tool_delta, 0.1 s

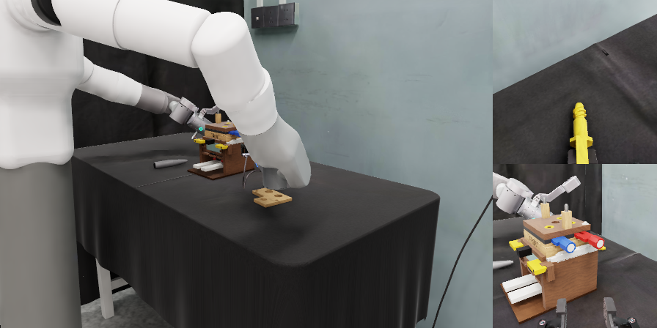R 20 233 1056, -16 2 99, 99 -2 16, 35. L -26 345 1462, 79 60 13, 17 0 -99, 9. Camera 360, 0 26 97, 100 1 0

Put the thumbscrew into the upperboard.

R500500500500500500499 L518501488501501502491
